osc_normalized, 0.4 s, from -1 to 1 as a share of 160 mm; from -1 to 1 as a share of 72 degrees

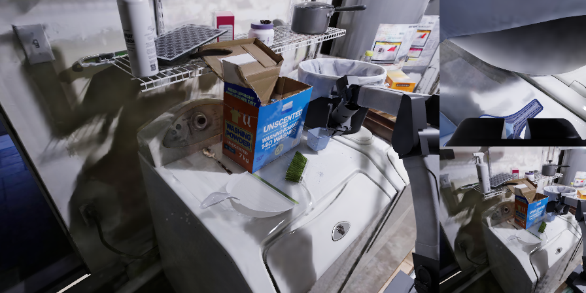R 460 -347 60, 43 -44 -79, -79 -61 -9, 1. Camera 86 482 564, 65 -51 -57, -61 -79 1

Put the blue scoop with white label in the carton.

[-0.213, 0.040, 0.546, -0.086, -0.059, 0.086, 1.00]
